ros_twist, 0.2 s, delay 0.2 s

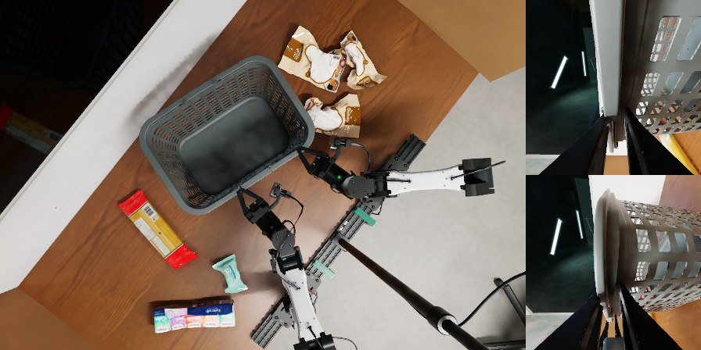R 302 -124 267, 100 3 -1, -1 -1 -100, 20. L 364 66 268, 98 -18 -1, 0 1 -100, 19. Camera 324 25 1275, 2 -3 -100, -79 -61 0

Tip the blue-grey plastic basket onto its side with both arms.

right_twist: {linear: {x: 0.000, y: 0.000, z: 0.000}, angular: {x: 0.00, y: 0.00, z: 0.00}}
right_gripper: {position: 0.000}
left_twist: {linear: {x: -0.002, y: 0.002, z: -0.001}, angular: {x: 0.00, y: 0.00, z: 0.00}}
left_gripper: {position: 0.000}
